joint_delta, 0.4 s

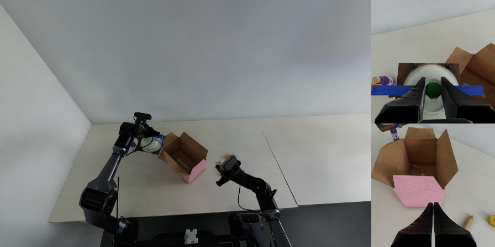R joints 1 47 -35 46 48 -62, 227 -183 256, 61 50 -61, 64 -77 1, 0. L joints -18 94 -97 2 62 -3, 424 184 316, 56 -14 -82, -25 -97 0, 20. Camera -76 10 987, 64 -4 -77, -4 -100 2

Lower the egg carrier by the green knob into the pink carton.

L435573361474523545480
